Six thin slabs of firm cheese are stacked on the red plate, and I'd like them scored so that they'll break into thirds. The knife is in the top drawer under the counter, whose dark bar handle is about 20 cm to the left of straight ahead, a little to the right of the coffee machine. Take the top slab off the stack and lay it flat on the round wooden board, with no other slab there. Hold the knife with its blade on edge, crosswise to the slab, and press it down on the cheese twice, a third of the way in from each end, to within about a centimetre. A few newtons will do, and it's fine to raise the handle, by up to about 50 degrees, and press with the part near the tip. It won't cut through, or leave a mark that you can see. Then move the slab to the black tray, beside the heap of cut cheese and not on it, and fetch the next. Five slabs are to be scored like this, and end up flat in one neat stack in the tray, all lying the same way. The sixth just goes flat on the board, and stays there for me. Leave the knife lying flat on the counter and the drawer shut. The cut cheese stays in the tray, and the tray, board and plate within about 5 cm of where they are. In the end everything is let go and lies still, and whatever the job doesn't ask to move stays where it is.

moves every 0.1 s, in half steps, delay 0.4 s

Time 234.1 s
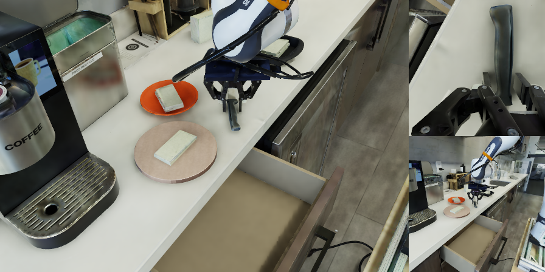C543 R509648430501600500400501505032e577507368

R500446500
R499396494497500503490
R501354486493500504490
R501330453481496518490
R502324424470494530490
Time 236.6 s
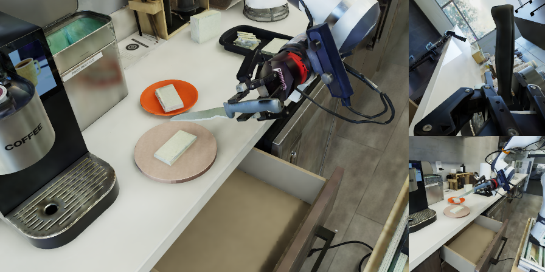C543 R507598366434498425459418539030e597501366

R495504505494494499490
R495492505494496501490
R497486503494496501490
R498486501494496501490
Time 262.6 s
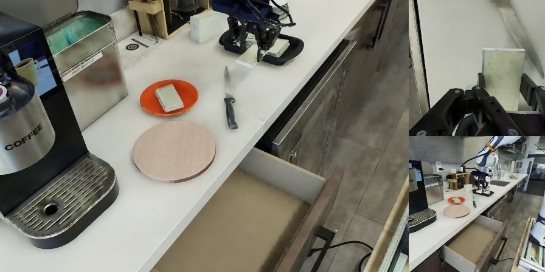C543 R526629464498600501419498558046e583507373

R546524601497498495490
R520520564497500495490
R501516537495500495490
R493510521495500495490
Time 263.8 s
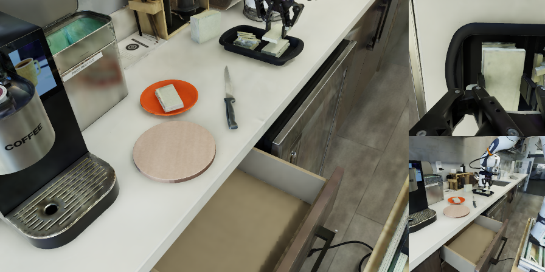C543 R545631493500600500418500557046e577516388

R502496499
R501496496
R501498496
R499498496
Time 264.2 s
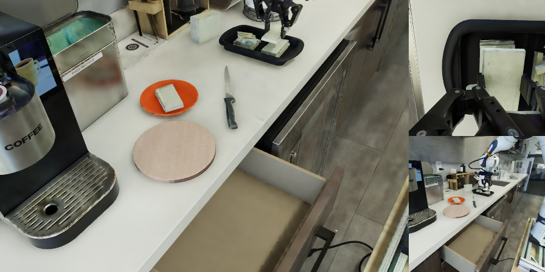C543 R545632495501600499418501557046e576518390

R499498496
R499498496
R499498496
R499498496
R499512494
R497526493
R497534493
R499540498
R497540503
R498540508
R497530512506498501490
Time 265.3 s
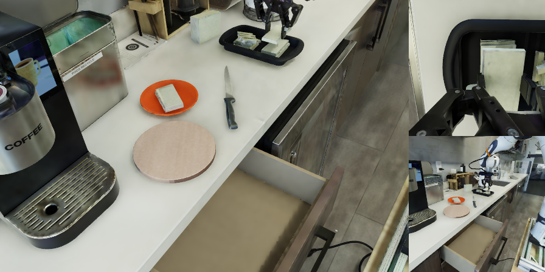C543 R545633494501600499418501558046e576518390

R497524512506496501490
R497516512506496501490
R499512512506496501490
R499512512506498501490
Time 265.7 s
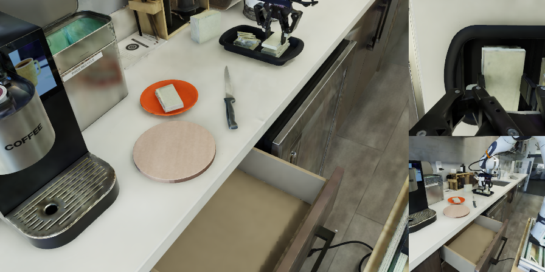C543 R545637493501600497419503558046e575519390

R499512512506498501490
R500512508
R499510506
R500506502
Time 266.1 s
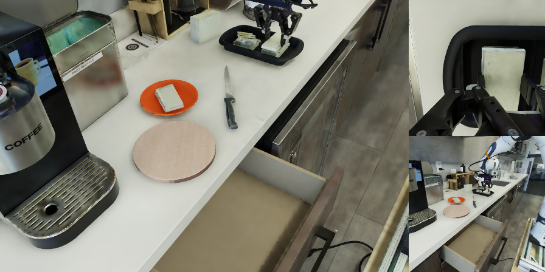C543 R545638493501600498419502558046e575519391

hold
hold
hold
hold
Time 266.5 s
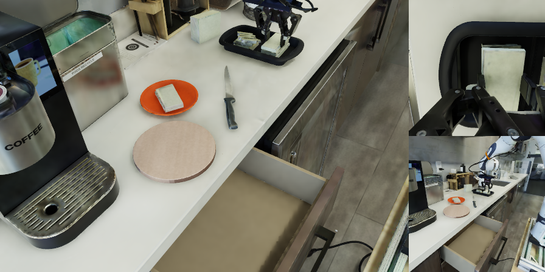C543 R545639494501600500418501558046e574520391

R500496500500500500520
R500496500500500500520
R500496500500500500520
R500494500500500500513
R500470500
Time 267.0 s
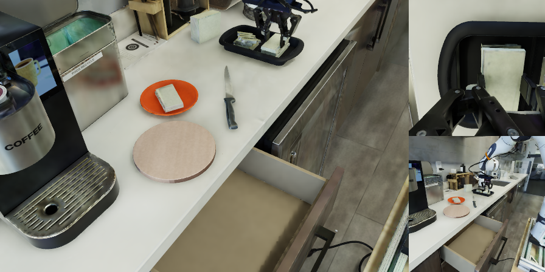C543 R545639494501600500418501558046e574520391

R498446500
R470418479500486500500
R445398454498474500500
R410408421497458495500
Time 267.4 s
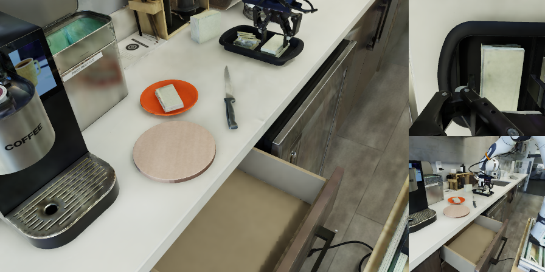C543 R545639494501600500418501558066e575519391

R384426399496450493500
R371458385496444491500
R370484383498444491500
R375498384498444491500
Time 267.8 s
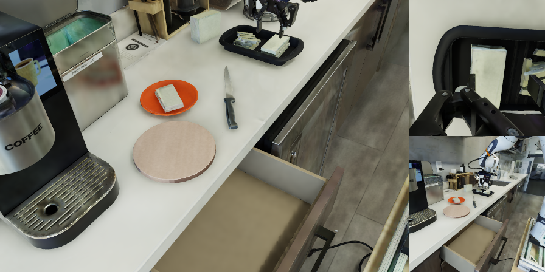C543 R539630493498600502415497552066e576517388

R381502387498444489500
R382502392500444490500
R380498398502442490500
R378496401502442490500
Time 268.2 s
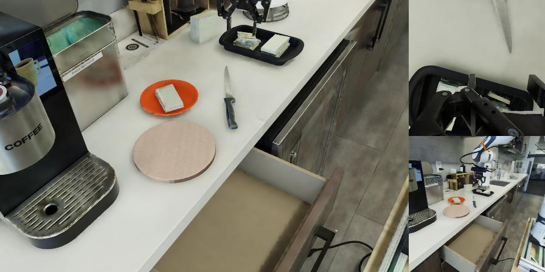C543 R516622478496600500404496527066e575513381

R374498406502444490500
R378520416502448490500
R384544425503452488500
R415562449503464488500
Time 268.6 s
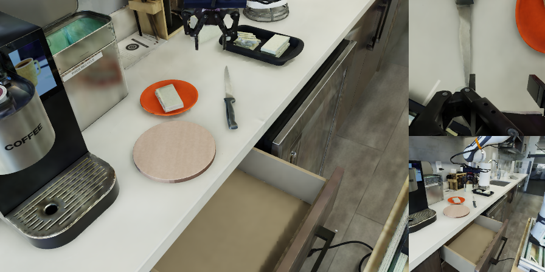C543 R495623461496600499400496499066e571513377

R441570472505476487500
R472554497505486489500
R489534512506492491500
R498516518506496493500
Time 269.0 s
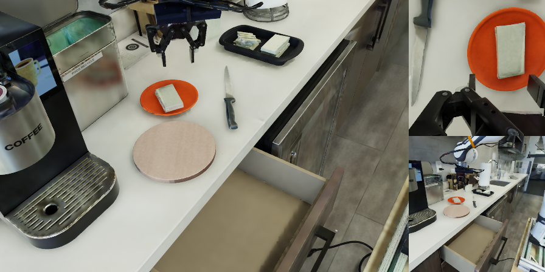C543 R475624445495600498404495473066e566516374

R500506516506498493500
R502504517506498493500
R503506515506498493500
R505508512506498493500
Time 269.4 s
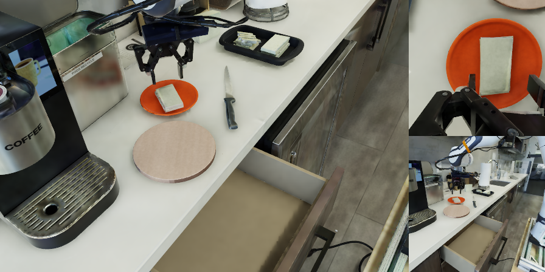C543 R469631441498600497406497466066e560520375

R504508507
R503504503
hold
R501496496
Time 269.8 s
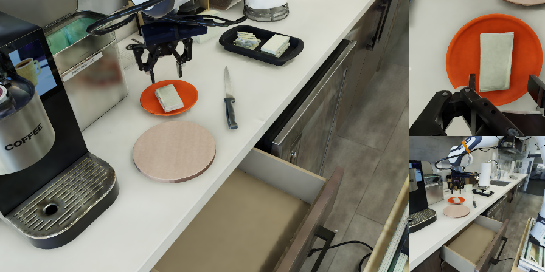C543 R469631442499600499406498465066e560521375

R501496494
R501496494
R503498497
hold
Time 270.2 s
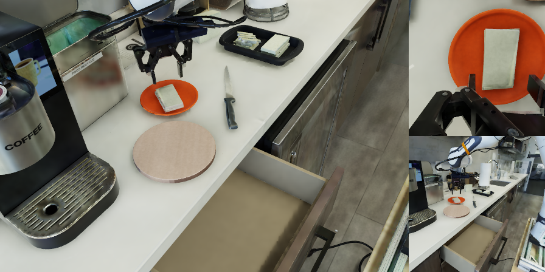C543 R469632443500600501407501464066e559522376

hold
hold
hold
hold
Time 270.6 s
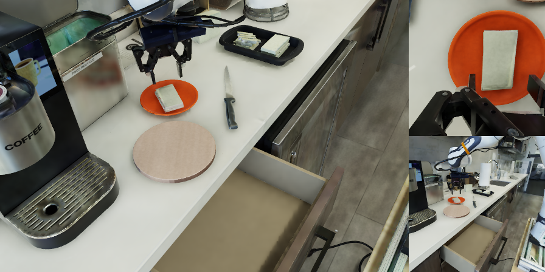C543 R469632443501600501406501465066e558522375

R498520489
R496542481
R496554481
R495562485
R491560494
R490554500501500506500
R489538502501500506500
R488524499500500508500
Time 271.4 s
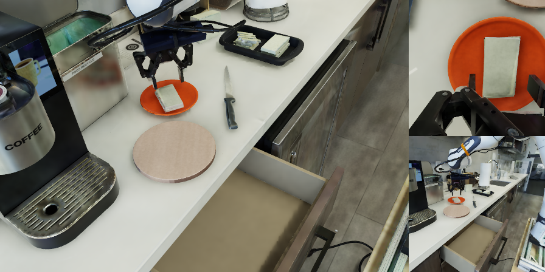C543 R470635441503600500406503465066e558523375

R488514499500500508500
R488508499500500508500
R488508497500500508500
R488508497500500508500
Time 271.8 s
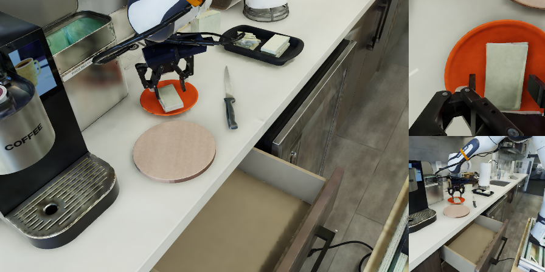C543 R470642440504600500407504465066e556525376

R493508496499500506500
R495506497
hold
hold
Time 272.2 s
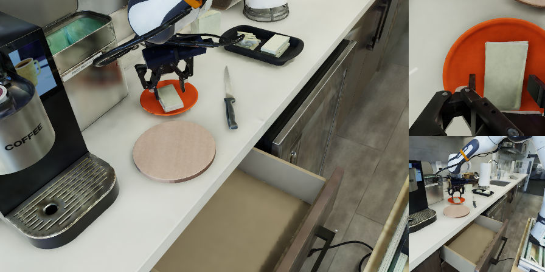C543 R470642441503600501407503465066e555525376

hold
hold
R500498500500498502460
R500498500500498500460
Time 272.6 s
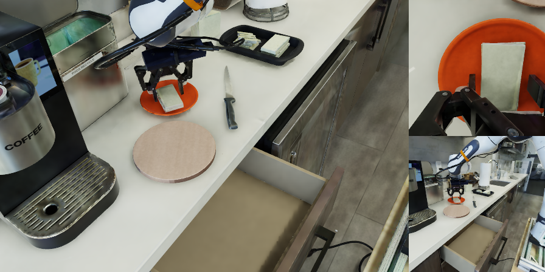C543 R469643440501600501406502465066e555525376

R500498500500498500460
R502498499500498500460
R502498499500498500460
R502498499500498500460
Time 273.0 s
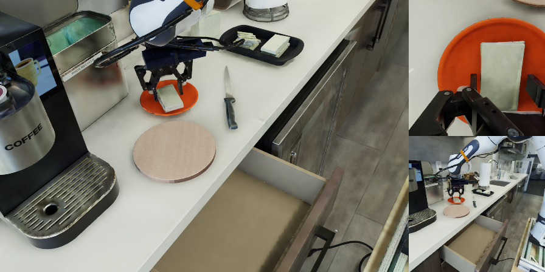C543 R469643440501600500406501466058e555525376

R502498499500500500460
R502498499500500500460
R502478492500502500490
R503456486500506500490
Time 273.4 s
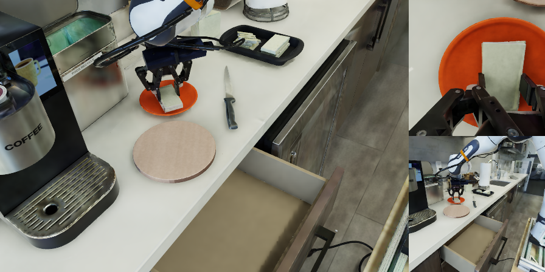C543 R469643440501600500406501465046e556525376

R509438447500524500490
R516428405498544500490
R523438376499564498490
R530452365499576496490
R536470375499582494490
